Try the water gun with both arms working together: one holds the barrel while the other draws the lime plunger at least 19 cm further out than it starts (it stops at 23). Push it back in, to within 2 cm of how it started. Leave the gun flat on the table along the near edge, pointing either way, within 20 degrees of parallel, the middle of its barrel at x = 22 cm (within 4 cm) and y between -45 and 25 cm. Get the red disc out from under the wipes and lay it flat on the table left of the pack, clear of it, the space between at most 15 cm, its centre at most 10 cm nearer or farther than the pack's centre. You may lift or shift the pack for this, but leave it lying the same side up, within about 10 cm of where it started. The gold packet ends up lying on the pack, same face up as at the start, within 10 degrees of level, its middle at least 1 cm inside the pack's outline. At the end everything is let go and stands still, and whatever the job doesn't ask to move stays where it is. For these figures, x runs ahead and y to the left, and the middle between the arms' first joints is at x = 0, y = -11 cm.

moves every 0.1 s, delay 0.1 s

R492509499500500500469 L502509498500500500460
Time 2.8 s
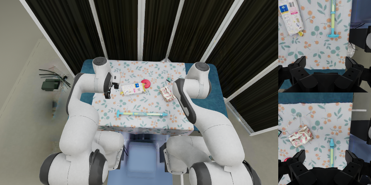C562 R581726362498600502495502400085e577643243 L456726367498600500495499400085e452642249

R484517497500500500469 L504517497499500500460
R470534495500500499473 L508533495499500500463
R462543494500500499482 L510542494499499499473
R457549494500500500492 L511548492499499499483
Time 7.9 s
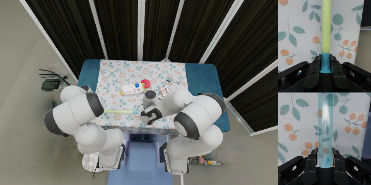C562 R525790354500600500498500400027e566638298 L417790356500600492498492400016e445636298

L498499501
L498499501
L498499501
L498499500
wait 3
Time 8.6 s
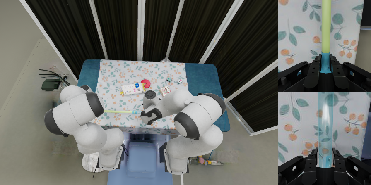C562 R525790354500600500498500400027e566638298 L416790356500600492498492400016e445636298

L510500500
L521500500
L544500501
L556500501
L564500501
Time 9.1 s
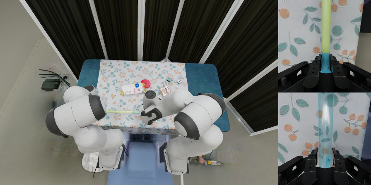C562 R525790354500600500498500400027e566638298 L428790356499600491498491400016e447636296

L564500501
L562500502
L560500501
L548500501
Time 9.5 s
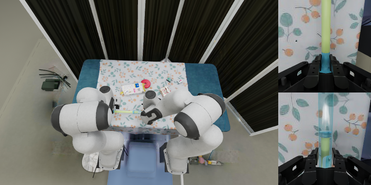C562 R525790354500600500498500400027e566638298 L454790355499600491497491400016e453635293

L539500501
L523501501
L515501501
L506501500500500500531
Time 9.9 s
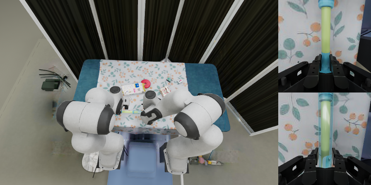C562 R525790354500600500498500400027e566638298 L468790355499600492497492400016e456635293

L504501500501500500531
L502501500500499500531
L501501499500499500521
L500501499500500500512
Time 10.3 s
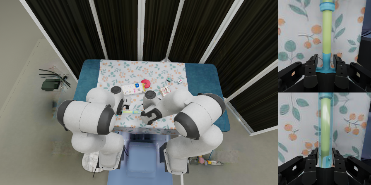C562 R525790354500600500498500400027e566638298 L469790355499600492498492400044e456635293

hold
hold
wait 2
L500484499
L501468499
